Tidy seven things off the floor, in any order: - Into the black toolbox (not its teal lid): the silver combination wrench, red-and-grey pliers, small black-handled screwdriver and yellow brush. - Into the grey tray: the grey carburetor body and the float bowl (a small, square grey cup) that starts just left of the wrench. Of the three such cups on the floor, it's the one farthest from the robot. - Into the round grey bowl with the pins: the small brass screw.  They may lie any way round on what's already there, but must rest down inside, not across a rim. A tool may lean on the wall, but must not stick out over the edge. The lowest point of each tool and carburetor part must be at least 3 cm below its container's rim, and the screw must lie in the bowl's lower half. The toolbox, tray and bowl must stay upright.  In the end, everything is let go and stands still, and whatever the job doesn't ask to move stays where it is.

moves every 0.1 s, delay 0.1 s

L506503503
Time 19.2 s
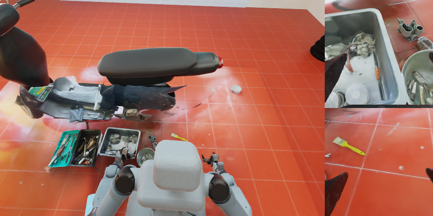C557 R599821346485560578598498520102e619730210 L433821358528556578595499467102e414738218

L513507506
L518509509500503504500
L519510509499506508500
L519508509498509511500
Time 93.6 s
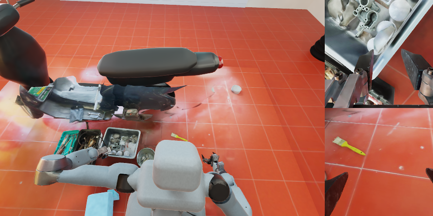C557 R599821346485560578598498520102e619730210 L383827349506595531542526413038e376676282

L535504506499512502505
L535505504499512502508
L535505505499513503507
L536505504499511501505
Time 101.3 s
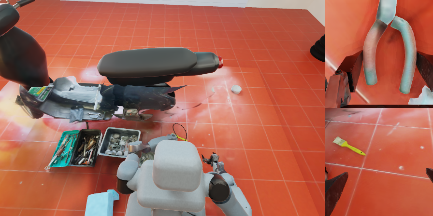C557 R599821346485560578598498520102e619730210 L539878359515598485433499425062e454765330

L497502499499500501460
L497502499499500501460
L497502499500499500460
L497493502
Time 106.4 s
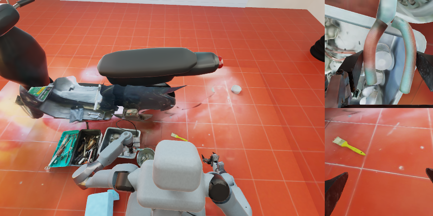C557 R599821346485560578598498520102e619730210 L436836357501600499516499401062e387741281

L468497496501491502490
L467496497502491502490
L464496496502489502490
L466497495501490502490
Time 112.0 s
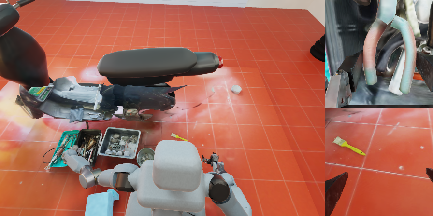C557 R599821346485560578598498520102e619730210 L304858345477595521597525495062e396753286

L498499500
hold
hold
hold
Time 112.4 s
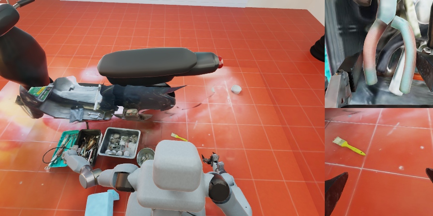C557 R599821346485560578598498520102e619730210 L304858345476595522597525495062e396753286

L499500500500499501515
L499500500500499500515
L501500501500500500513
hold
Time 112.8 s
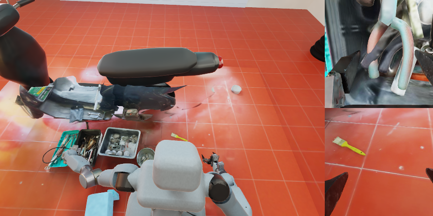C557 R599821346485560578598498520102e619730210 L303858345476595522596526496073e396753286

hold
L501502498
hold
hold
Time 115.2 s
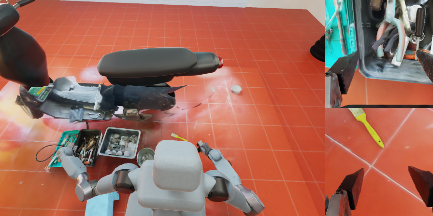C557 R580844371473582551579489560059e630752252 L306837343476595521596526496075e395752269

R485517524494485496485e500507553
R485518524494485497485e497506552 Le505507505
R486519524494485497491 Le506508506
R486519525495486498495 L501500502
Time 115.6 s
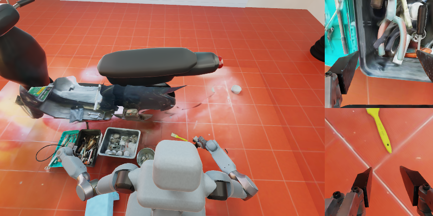C557 R574852378468588536563491577038e630755272 L306837343475595521596526495075e396753270

R486518525496487498500
R488517522496489499500
R489515519497491499500
R493513515497494499500
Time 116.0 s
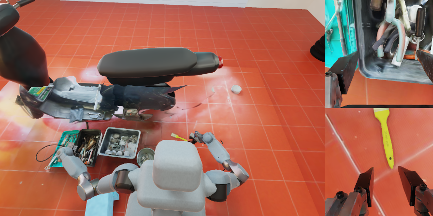C557 R568859387464590524547496588035e624758290 L306836343475595521596526495075e397754271

R496507508498497500500 Le505507506
R497505507499498500500 Le506507507
R497507507 L501500503
R494506508499498500500
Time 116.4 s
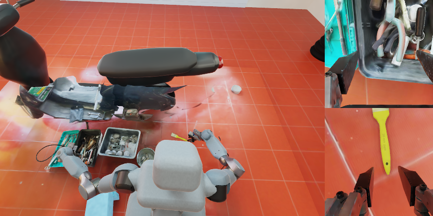C557 R567862390463591521544497590035e621759296 L306837343476595521597526495075e398756272

R496505506
R497504506500498500500
R496505505
R496505505499498500500 Le506507506
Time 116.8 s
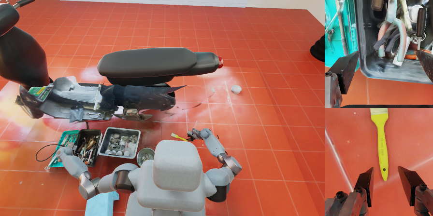C557 R565863393462591519542498591035e618760300 L306836344475594521596526495075e398756272

R496503504 Le506507507
R498501503 L502500502
hold
hold
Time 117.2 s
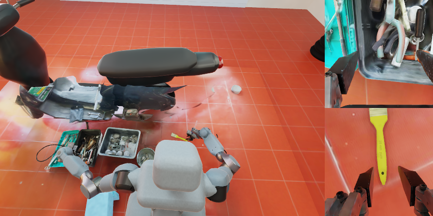C557 R564864394462591518540499591035e616760303 L306836344476595522597526496075e400757274

hold
hold
hold
hold
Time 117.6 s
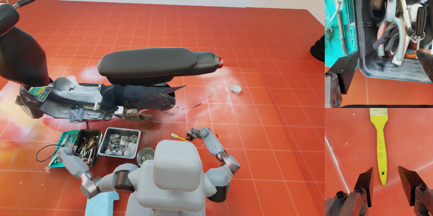C557 R564865394462591518540499592035e616760303 L306836343475595521596526495075e400757274

hold
R497508500
R493516501
R491521500500499500500
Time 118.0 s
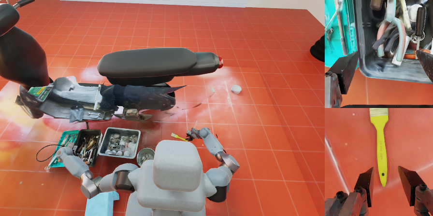C557 R563866394462591518540499592035e615760304 L306836343475595521596526495075e400757274

R493521501
R495519502
R495517503
R496513503
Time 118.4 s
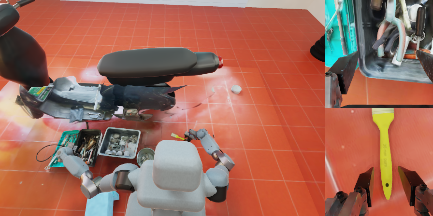C557 R559874395461591518539499592035e609763307 L306836343475595521596526495075e400757274

R498511502
R500507502500500499489
R500505501500500499489
R500502502500500500469
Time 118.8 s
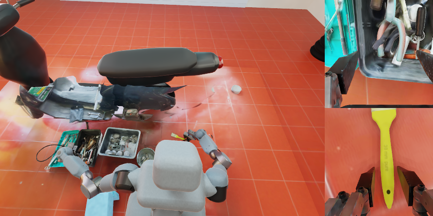C557 R558878395462591517539499592029e605764309 L306836343475595521596526495075e400757274

R500502500500500500474
R501501500500500500485
R501501500500500500485
R501501499500500500485
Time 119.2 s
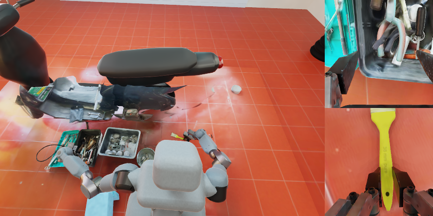C557 R558878396461591517538499592016e605764309 L306836343475595521596526495075e400757274

R501492499
R501483499
R501465501
R499451501
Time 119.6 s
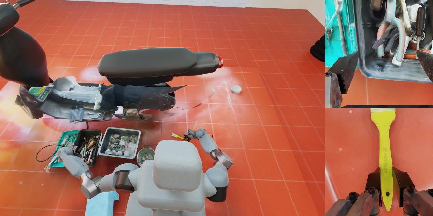C557 R559874395462591517538499592016e608763308 L306836343475595521596526495075e400757274

R497465503
R495485503
R498499499
hold
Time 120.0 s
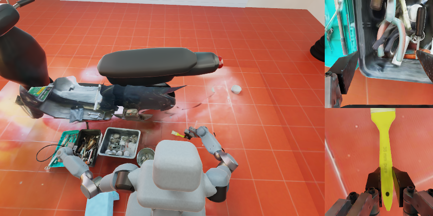C557 R558863396462591518538498592016e614760305 L306836343475595521596526495075e400757274

hold
hold
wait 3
R496498499 L507500502
R492497498 L515499504
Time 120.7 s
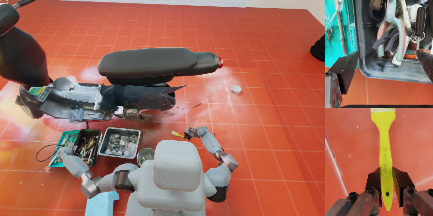C557 R558863396462591517538499592016e614760305 L306836344476595521596526495075e400758273

R488495497 L522498504500501499500
R486494497 L525496504500503499500
R483494497501499500490 L528495505500505499500e515512490
R482493497501497500490 L530496506500506499500e516512491
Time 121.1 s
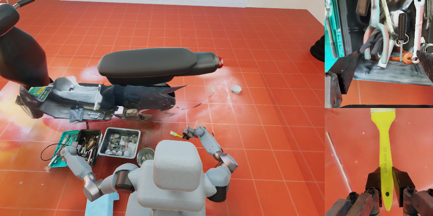C557 R553861394462591517538499592016e613761304 L316836345478595522597524493075e404761270

R479493496501496499490 L531495509501507498500
R478493496501496499490 L530494508500508498500
R477491497502495500490 L530495506500508498500
R478491498502495500490 L532497506501508498500
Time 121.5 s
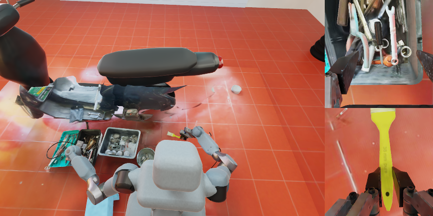C557 R546859392462591516534498594016e613761304 L328834348483596524596521484075e409764266

R478491498502495500490 L532497506501509498500
R477491497502494500490 L533497507500510498500
R477491496502494500490 L533496507500510498500
R478491496502494500490 L533496507501510498500
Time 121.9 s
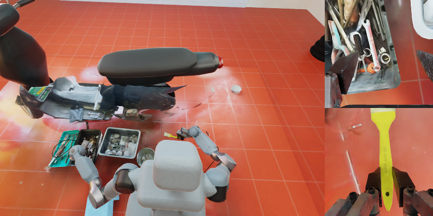C557 R538856391461591515527495596016e611762305 L342833350489596527594518472075e412765261

R477491497502494500490 L532497506501510497492
R478491497502494500490 L533497506501510497492
R477490497502493500490 L532497506502510498494e499493483
R478491497502493500490 L533497506502510498500e496491481
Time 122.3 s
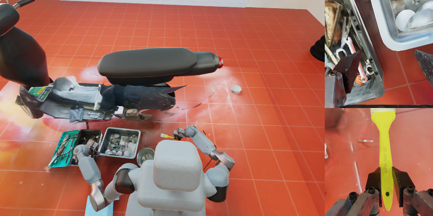C557 R530853389460591514519493598016e610762307 L356831353497595530590515460069e413765257

R477491497502493500490 L531498503501511498500
R477491496502493500490 L532497506502511498500
R477491497502493500490 L533497505502511498500
R478491497502493500490e490503504 L534497505502511498500e493488484
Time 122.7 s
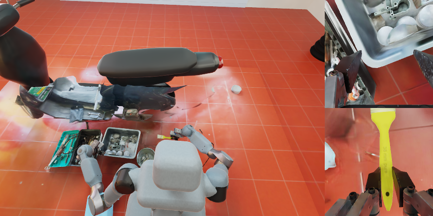C557 R522850387459590512510491599016e608762310 L369830355505594533584514447068e413763251

R478490497502493500490e490503504 L533497506503511498500e489484482
R476490497502493501490 L531498503502511499500
R477491497503493501490 L533498504503511498491
R478491497503493501490 L533497506504511498491e494490489
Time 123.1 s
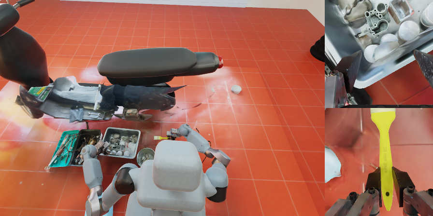C557 R514847385458590510501489599016e604762312 L383828358513593536575514435067e411760246

R478491496502492500490 L533498505504511498494e491486488
R478491497502492500490 L532498503503511499500
R477490498503493501490 L533498504503510499500
R479491497503493501490 L533497506504510499500
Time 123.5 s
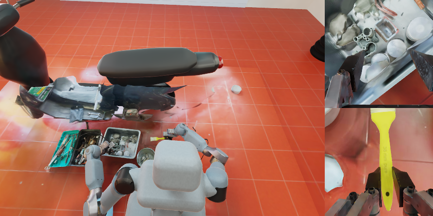C557 R506844383457590508491486599016e601762315 L396826360521590538565516426060e410757243

R478491496502493500490 L534497506504510499500e494491494
R477491496502493500490 L534497506504510498500e492490494
R477491497502494501490 L533498504504510499500
R479492496502494501490 L533498505504509499500
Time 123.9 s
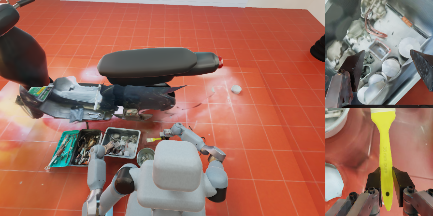C557 R498841381456589507482484597016e598762318 L410824362529587540554520418060e409755241

R479492497502494500490 L534498505504508499500
R479491497503494500490 L533498506505508499500
R478491497503494500490 L534497506505508499500
R479492496502494501490 L534497506504508499500e498498499
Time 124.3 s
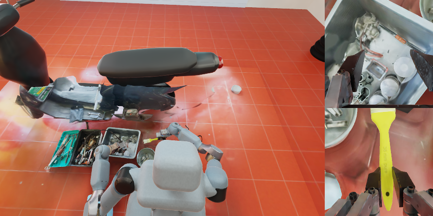C557 R490839379455589506474481595016e594761321 L423823364535584542545525414060e411756240

R478491496502494501490 L534496507504508499500e497498500
R480492497502495500490 L534497506504507500500
R487495499 L521499503503504500500
R488495499 L520498503502503499500
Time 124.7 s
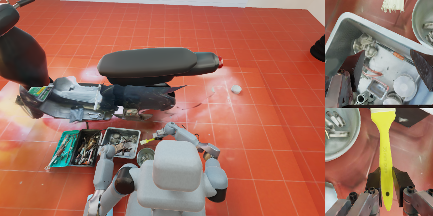C557 R482836377454589504468479592016e590761324 L436822365539581543536529412060e411756240

R489496499501498500490 L519498504502503500500
R486495498501497500490 L521497505503504499500
R492497500 L513498503
R494497501 L510499502
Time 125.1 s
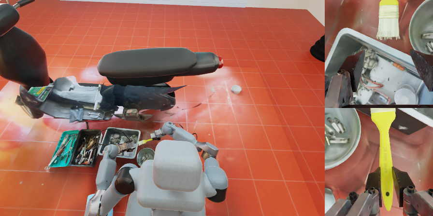C557 R478834376454589504465478591016e587760325 L443821366542579544533532411060e412757240

R494498501 L511499502
R493497500 L511499503501501500500
R495498500501499500490e499494506 L509499502
R495498501e500494507 L508499502
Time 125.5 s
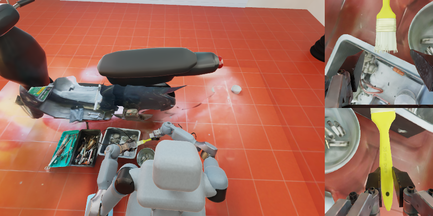C557 R475833376454589503465478591016e585760326 L447820367542579544532533411060e412758241

R496498502 L508499502500501500500
R496498502 L508499502
R495498501 L506500501
R497498501 L504500501
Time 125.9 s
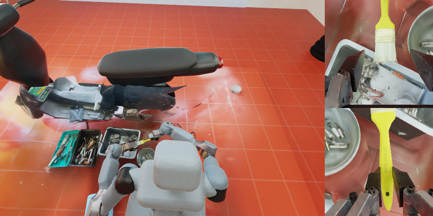C557 R474833376454589503464478591016e585759328 L450820367543579544531533411060e413758242

R499499502
R499499502
R499499502
R499499502
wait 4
L502506505
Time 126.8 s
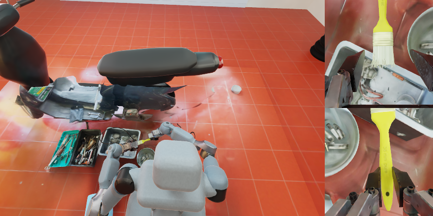C557 R474832376454589504464478591016e584759328 L450820368543579544531533411060e413759242

L505512510
L507516511
L507516509
L506515507
